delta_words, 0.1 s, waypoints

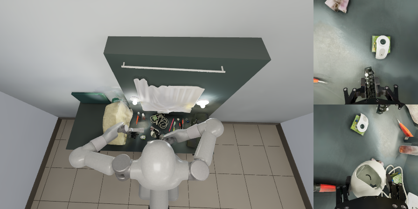R -31 1240 248, -46 81 36, -36 -54 76, 67. L -230 1288 257, 29 96 2, 6 0 -100, 18. Camera 1332, -1 91 41, 100 1 0

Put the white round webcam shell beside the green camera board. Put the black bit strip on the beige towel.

R left 12 down 4 near 11 ccw 4 close 41 L left 1 down 2 near 9 ccw 1 close 18
